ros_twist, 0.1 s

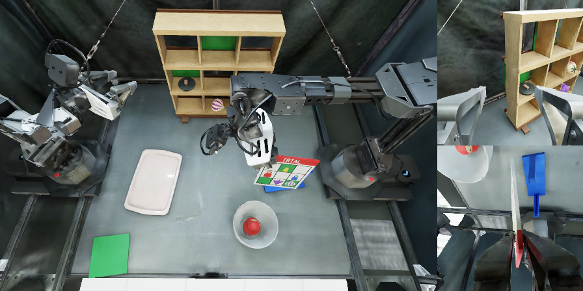R -54 -143 254, -20 -43 -88, 98 -7 -19, 5. L 140 237 309, 83 -52 -18, -53 -85 0, 60. Camera -259 -7 723, 46 -1 -89, 1 -100 2

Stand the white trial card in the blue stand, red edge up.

right_twist: {linear: {x: 0.022, y: -0.080, z: -0.004}, angular: {x: -0.05, y: -0.29, z: 0.32}}
right_gripper: {position: 0.000}
left_twist: {linear: {x: 0.000, y: 0.000, z: 0.000}, angular: {x: 0.00, y: 0.00, z: 0.00}}
left_gripper: {position: 0.061}
